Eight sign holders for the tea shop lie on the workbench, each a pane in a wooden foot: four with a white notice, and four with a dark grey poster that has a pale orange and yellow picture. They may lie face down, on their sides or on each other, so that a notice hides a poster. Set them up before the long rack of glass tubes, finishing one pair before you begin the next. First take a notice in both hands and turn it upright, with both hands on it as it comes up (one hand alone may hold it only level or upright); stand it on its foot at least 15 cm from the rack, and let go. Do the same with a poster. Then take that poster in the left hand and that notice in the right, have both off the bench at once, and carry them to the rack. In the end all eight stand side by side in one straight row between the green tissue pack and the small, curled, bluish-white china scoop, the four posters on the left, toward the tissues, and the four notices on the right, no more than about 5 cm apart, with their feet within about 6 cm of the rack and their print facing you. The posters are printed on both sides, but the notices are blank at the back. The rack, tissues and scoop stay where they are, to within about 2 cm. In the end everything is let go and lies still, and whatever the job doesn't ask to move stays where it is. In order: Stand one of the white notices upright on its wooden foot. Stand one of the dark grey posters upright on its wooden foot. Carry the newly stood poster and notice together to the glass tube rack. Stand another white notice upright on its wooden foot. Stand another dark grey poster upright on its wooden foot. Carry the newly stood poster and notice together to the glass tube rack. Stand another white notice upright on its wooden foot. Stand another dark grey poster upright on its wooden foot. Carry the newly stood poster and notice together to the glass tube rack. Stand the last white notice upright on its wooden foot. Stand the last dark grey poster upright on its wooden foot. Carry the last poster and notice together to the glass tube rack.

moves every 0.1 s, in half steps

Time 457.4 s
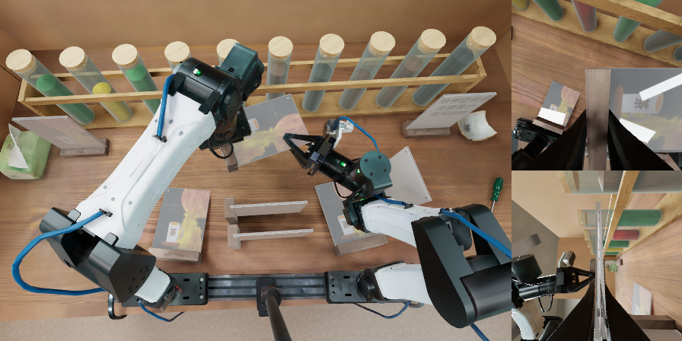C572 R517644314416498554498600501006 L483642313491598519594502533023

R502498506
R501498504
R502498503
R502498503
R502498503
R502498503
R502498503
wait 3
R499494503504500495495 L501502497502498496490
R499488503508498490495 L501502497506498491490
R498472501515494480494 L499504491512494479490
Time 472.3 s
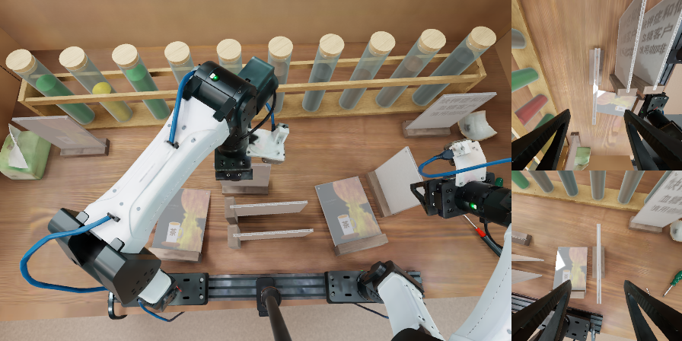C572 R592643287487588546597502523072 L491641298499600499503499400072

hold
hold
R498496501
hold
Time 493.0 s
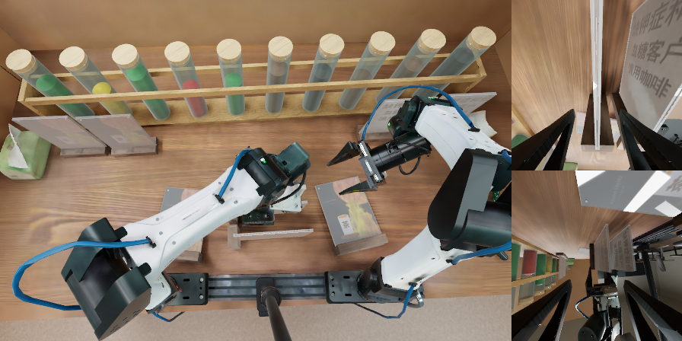C572 R548662295420554474528496404071 L500669279494600501505502400059

R492500503 L492542498497498499500
R496498505 L496528501
R496498505 L496518501
R496498505 L497510502
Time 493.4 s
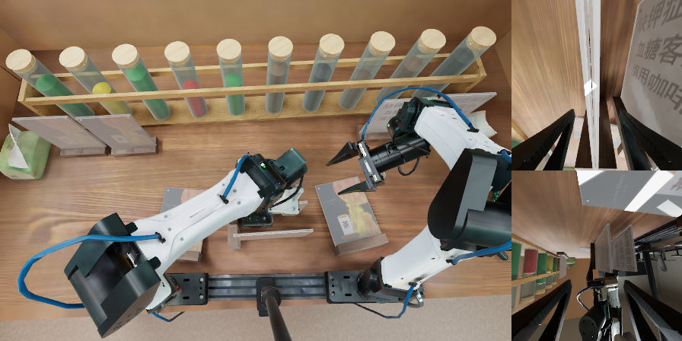C572 R547662295419553475528497404071 L500673279494600501505502400059

R498498504 L497504502
hold
hold
L498502501499500498460
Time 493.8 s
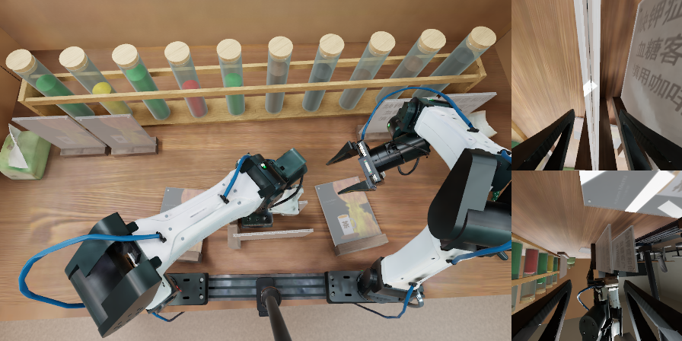C572 R547662295419554475528498404071 L500674279494600501505501400049

L498502501499500498460
L497500502499500498462
L497500502499500498480
hold
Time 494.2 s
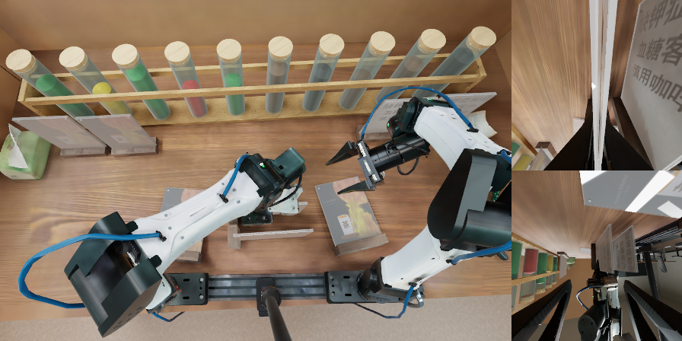C572 R547662295419554475528498404071 L500674279495600501506501400006

L500500500500502500495
L500500500500502500495
L500498500
L498496501
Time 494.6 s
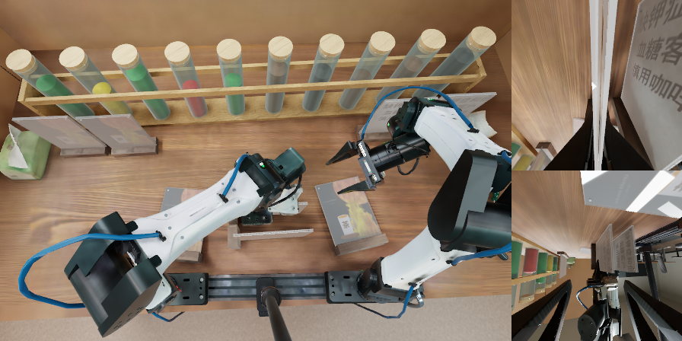C572 R547662295419554476528498404071 L500674279495600500505501400006

L499490503
L499482506
L501458512
L504432519
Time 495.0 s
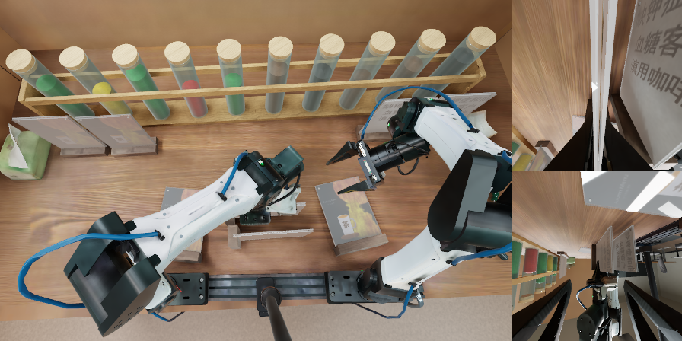C572 R547662295419554476528498404071 L498672279493600498505498400006

L517424549507492495495
L529432570510488493495
L525450568507486495495
L530472537504484499495
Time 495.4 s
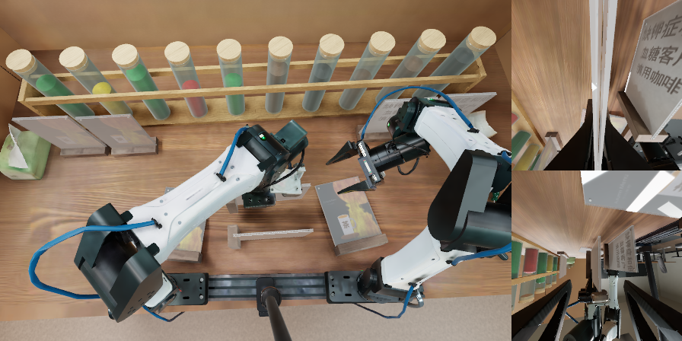C572 R547662295419554476528498404071 L501664287494600499510499401006

L537482516503480501495
L542486505503476501495
L543486499504478499495
L538484498506480498495
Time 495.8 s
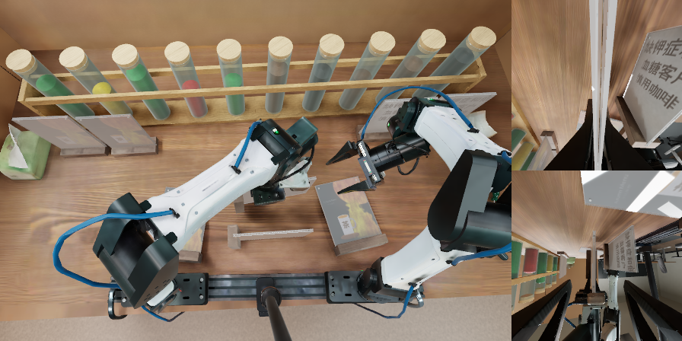C572 R547662295419554476528498404071 L505665288492600497519499402006

L531482496506484498495
L528482495504486499495
L529484492504488499495
L529484492503488498495
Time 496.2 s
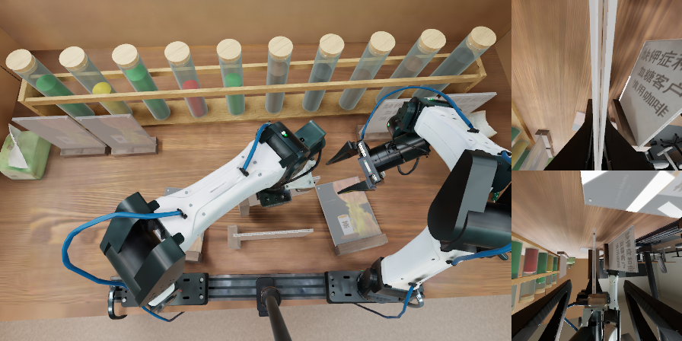C572 R547662295419554476528498404071 L507665286492600497524499403006

L526484492505490497495
L524482496505492497495
L519482499505494497495
L517482500505496497495
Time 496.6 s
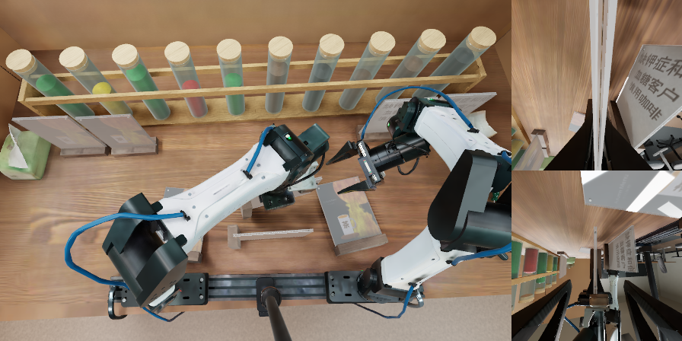C572 R547662295419554476528498404071 L508665285492600497527499404006

L516482501505496497495
L516482501505498497495
L516482501
L513484501
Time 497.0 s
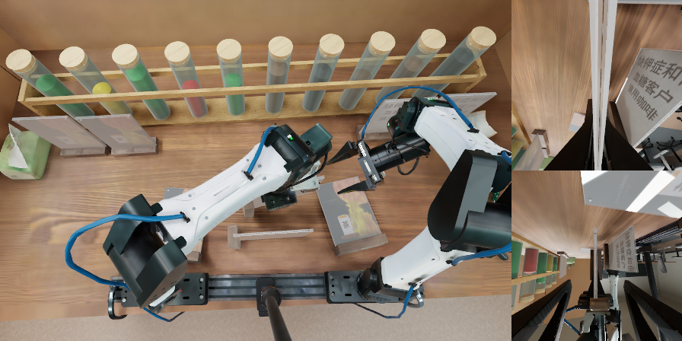C572 R547662295419554476528498404071 L510664285493600498527500404006

L507490503
L501494502
hold
hold
